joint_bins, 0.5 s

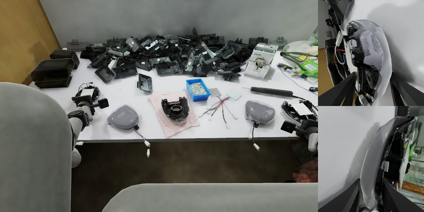R joints -10 41 7 -44 -50 -18 6, 515 -610 23, 84 -33 -43, 40 -15 90, 28. L joints -22 23 -6 -45 -57 0 1, 662 430 32, 87 24 -43, -42 -11 -90, 46. Torso joints 645. Base. Camera 63 59 603, 70 0 -71, 0 -100 0

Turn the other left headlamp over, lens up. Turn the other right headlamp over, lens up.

127 129 129 129 128 128 128 0 128 129 126 127 130 129 128 5 128 128 128 128
